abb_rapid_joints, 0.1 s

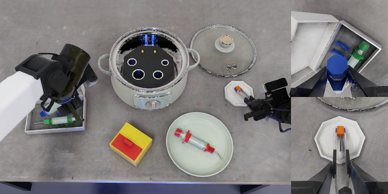R joints -11 89 43 -8 -23 -26, 366 -310 43, 58 26 -78, 37 -93 -3, 24. L joints -22 87 72 -61 -21 33, 313 244 132, 30 25 -92, -73 -56 -39, 28. Camera -1 5 754, 47 2 -88, 4 -100 0
T_ROB_R: MoveAbsJ [-11.5,88.9,43.2,-8.0,-22.6,-25.6], vmax, fine, tool0;
T_ROB_R: g_MoveTo 24.0;
T_ROB_L: MoveAbsJ [-21.9,87.5,71.7,-60.7,-20.9,32.9], vmax, fine, tool0;
T_ROB_L: g_MoveTo 28.0;

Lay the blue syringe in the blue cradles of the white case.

T_ROB_R: g_MoveTo 21.9;
T_ROB_L: MoveAbsJ [-24.4,90.4,70.1,-57.6,-28.2,39.3], vmax, fine, tool0;
T_ROB_L: g_MoveTo 16.0;
